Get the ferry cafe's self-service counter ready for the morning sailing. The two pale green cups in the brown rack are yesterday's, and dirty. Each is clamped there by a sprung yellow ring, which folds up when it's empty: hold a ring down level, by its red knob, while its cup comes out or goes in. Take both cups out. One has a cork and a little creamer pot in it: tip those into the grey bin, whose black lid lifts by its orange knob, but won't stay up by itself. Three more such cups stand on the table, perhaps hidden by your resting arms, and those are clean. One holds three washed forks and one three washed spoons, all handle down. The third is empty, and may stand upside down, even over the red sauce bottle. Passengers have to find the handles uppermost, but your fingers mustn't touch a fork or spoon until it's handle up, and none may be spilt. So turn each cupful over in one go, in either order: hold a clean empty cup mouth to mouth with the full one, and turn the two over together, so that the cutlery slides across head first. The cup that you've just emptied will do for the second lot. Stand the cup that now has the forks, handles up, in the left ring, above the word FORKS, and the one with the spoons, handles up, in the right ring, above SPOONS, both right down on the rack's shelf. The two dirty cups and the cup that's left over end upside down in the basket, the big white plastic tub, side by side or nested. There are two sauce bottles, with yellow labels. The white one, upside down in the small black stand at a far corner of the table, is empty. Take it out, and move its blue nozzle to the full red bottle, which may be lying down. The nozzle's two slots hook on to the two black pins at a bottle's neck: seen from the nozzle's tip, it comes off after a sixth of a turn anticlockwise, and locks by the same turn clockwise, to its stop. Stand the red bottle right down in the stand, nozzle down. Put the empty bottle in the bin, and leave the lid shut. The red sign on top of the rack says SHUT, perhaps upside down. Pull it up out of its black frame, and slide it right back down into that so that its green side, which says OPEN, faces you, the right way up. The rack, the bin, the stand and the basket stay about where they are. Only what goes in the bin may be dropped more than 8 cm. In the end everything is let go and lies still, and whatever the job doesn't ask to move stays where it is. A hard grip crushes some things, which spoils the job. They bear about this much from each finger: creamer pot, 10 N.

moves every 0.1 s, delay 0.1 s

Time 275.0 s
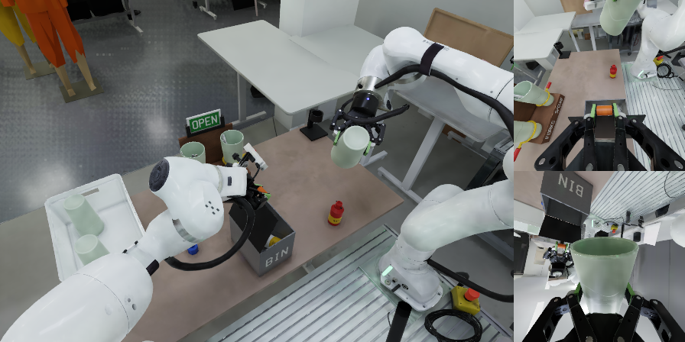C546 R563643418462540417592510462077e654610378 L507671401560569542557500418031e438612261

R498484530500509495490 L513517513488499516490
R495484530499509495490 L513519513488499517490
R492483531499510496490 L512521512488499517490
R490483530498510498490 L510523511488499517490
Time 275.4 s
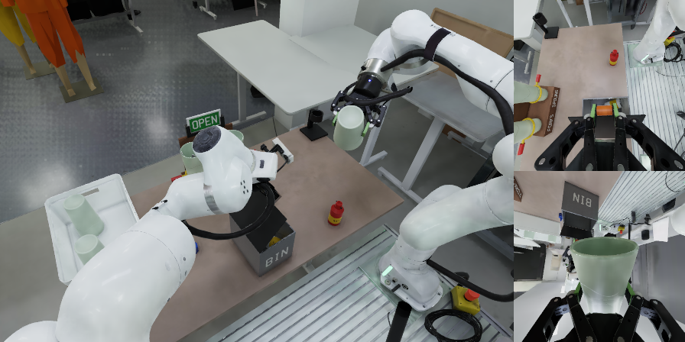C546 R562636431453543423586504449077e651608381 L515678406541586529557500418031e452606275

R490483529498510499490 L509524511488499517490
R489485530497511499490 L507526509488499517490
R488485531497511499490 L506527508488499517490
R491486531496511501490 L504528507488499517490
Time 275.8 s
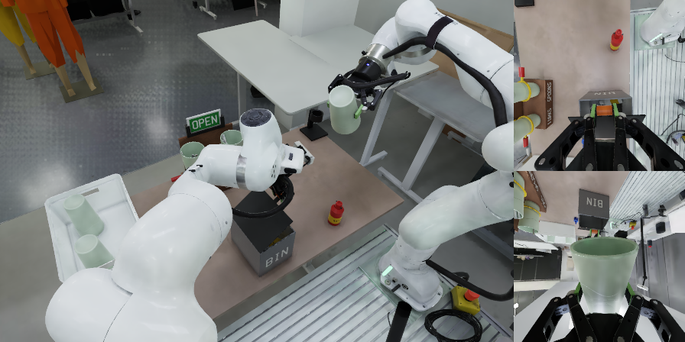C546 R557628445440541431575500434077e647607385 L520688410516598511557500418031e463606293

R494488530495510502490 L502528506488499516490
R497493519497506501490 L499519504493499510490
R506500509497505501490 L497516502494499508490
R512504506496506502490 L496516502494499509490
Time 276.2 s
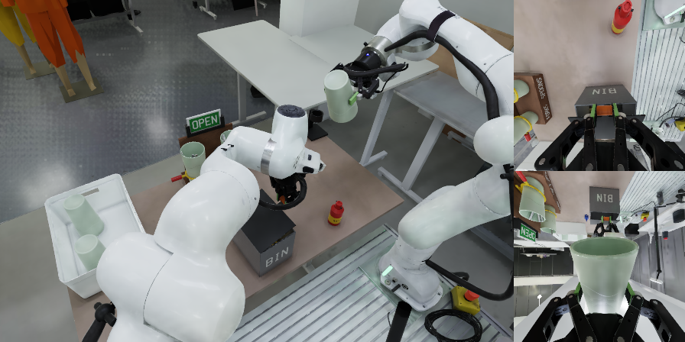C546 R557625453433537436568497427077e646607387 L523696412501600500558500418031e471609307

R516506506496507503490 L496519502493499511490
R511505503498505502490 L496517502494499509490
R504503501499503501490 L495512501496499506490
R503502500 L494511500496500505490
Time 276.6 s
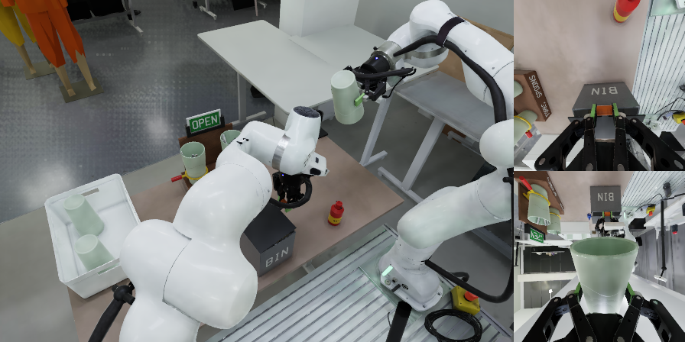C546 R562627455427532440562496422077e648607384 L523701412489599492558500418031e475612313

R502502500499501501490 L494511500496500505490
R502501499 L494512500496500505490
R502502500499502501490 L494512500496499506490
R502502500 L494512500496499506490
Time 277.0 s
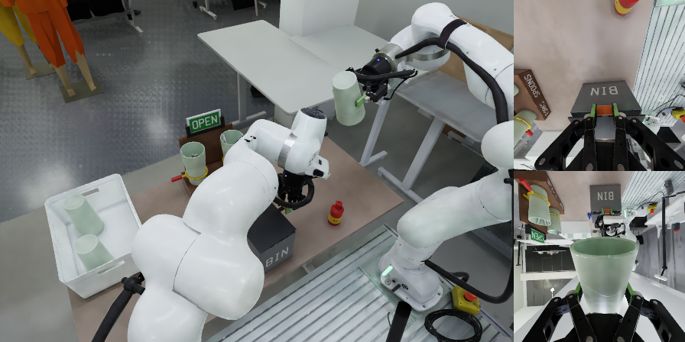C546 R563628455426531440562496421077e649607383 L523704412484598489558500418031e477614317

R501501500 L494509500497499504490
L494506500
L494504500
L494504500
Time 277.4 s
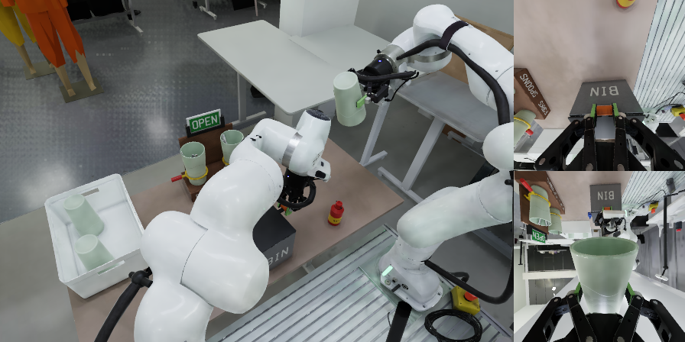C546 R563628455425530441561496421077e649608382 L523705412480597486558500418031e479616320

L494504500
L494504500
L495503500
L496502499
L497501500
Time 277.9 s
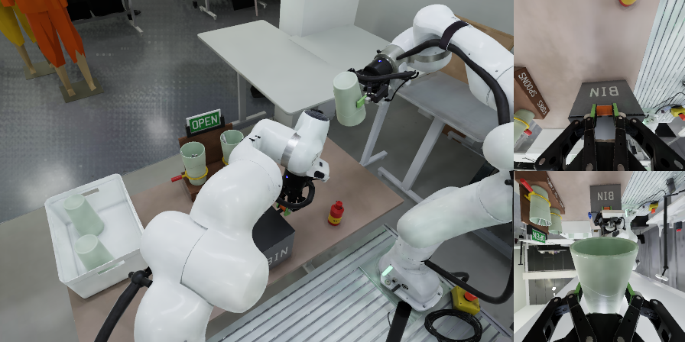C546 R563628455425530441561496421077e649608382 L523706412481597485558500419031e479616320

L497501500
L497500500
hold
hold
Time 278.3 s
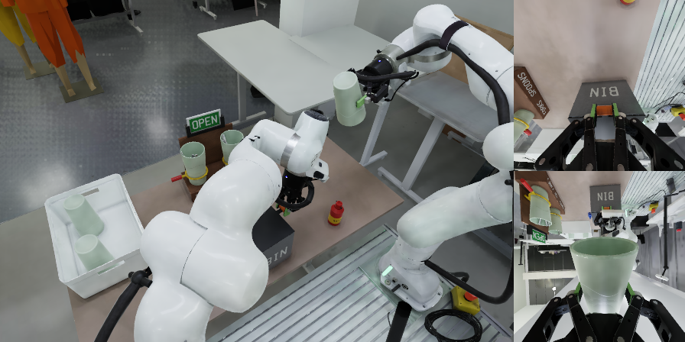C546 R563628455425530441561496421077e649608382 L522706412480597485558499419031e479616320

hold
hold
L500500500500501500540
L500500500500501500540
L500500500501500500540
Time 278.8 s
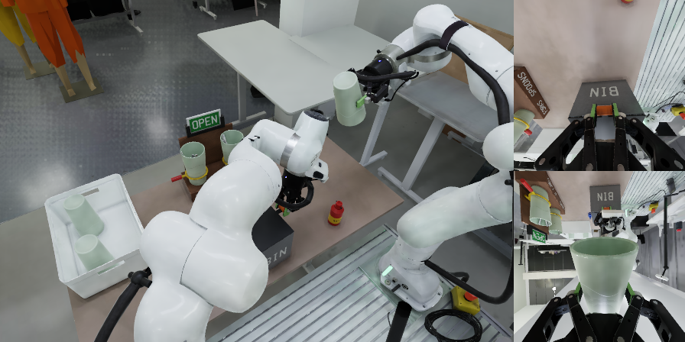C546 R563628455425530441561496421077e649608382 L521706412480597485558500418035e479616320

L504500500501499499540
L505500499500500499537
L503501500500500500529
L501501501500500500521
